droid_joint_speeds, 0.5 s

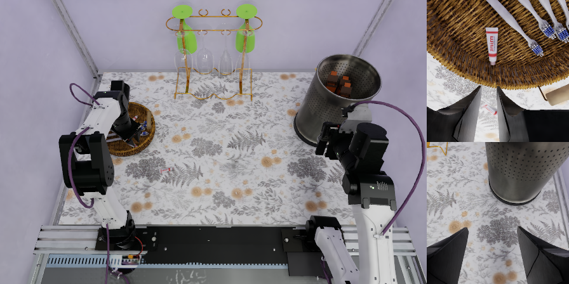R joints -4 38 54 -42 -1 0, 237 -317 269, 90 -5 -44, -5 -100 0, 61. L joints 3 103 79 -59 -7 -50, 335 320 76, 12 15 -98, 81 -58 1, 19. Camera -171 14 943, 50 1 -86, 1 -100 -1

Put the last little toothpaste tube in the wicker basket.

[0.00, 0.00, -0.01, 0.00, 0.00, 0.00, 0.32, -0.35, -0.37, -0.47, 0.27, 0.34, 1.58, 0.79]
